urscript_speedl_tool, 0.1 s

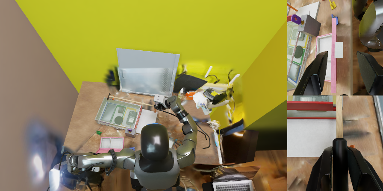R 62 1023 503, -61 78 16, 26 0 97, 18. L -256 1032 178, 68 64 34, -3 49 -87, 42. Camera 1156, -2 87 50, 100 2 0

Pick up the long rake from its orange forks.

speedl(in_tool([-0.037, -0.015, -0.045, 0.01, -0.02, 0.00]), a=5) # right
rq_move(255) # right
speedl(in_tool([0.000, 0.000, 0.000, 0.00, 0.00, 0.00]), a=5) # left
rq_move(123) # left
